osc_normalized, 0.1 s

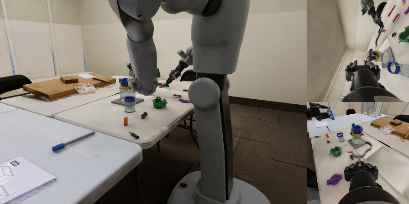R 356 -225 94, 42 56 -71, 80 -60 0, 12. L 391 143 240, 75 -66 5, -10 -20 -97, 33. Camera -246 975 371, 49 -82 -29, -86 -51 0

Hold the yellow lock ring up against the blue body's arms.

[-0.008, 0.035, 0.005, -0.001, 0.001, -0.032, 1.00, 0.004, 0.001, -0.009, -0.014, 0.031, 0.016, 0.33]
